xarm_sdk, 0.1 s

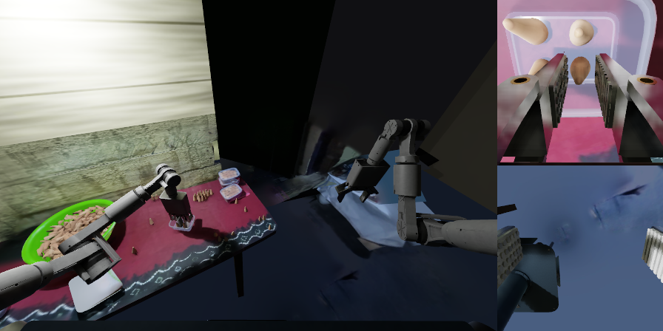R 513 -415 198, 3 -1 -100, 0 -100 1, 81. L 514 298 28, 0 0 -100, -12 -99 0, 21. Base. Camera 54 1 728, 79 0 -61, 0 -100 0
right.set_servo_cartesian([513.1, -414.7, 197.5, 179.6, -1.9, 0.2])
right.set_gripper_position(850)
left.set_servo_cartesian([514.1, 297.8, 28.3, 179.9, -0.1, -7.1])
left.set_gripper_position(217)
base.move(0.0, 0.0, 0.0)

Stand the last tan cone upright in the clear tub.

right.set_servo_cartesian([513.0, -414.9, 197.5, 179.5, -1.8, 0.3])
left.set_servo_cartesian([512.0, 299.2, 29.3, 180.2, 0.2, -7.3])
left.set_gripper_position(248)
